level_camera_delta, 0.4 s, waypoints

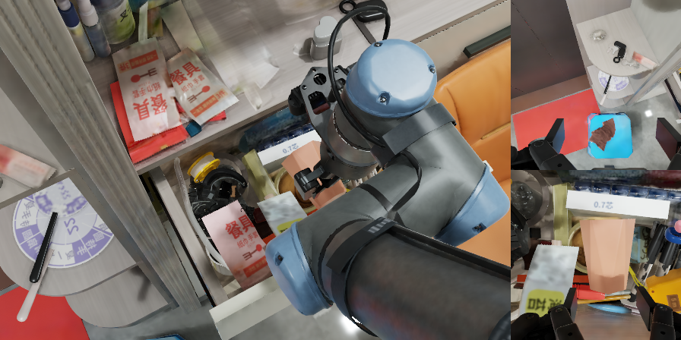R 114 732 304, -5 100 8, 86 0 51, 61. L -409 247 10, -11 86 49, 98 2 17, 88. Camera 891, 0 92 40, 100 0 0

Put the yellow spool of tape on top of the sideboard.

R353499519537485539501 L500500500500500500501
